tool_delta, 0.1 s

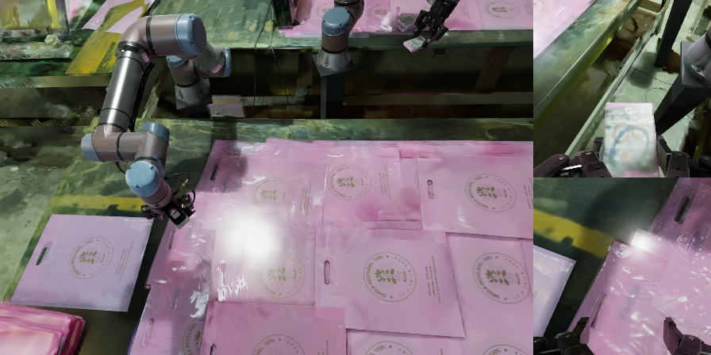R -398 991 574, -8 97 21, 97 3 24, 76. L 503 972 1288, -45 87 -18, -38 -1 93, 57. Camera 1147, -9 82 57, 99 11 0

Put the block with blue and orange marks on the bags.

R544611484484516542501 L587432544500500500459
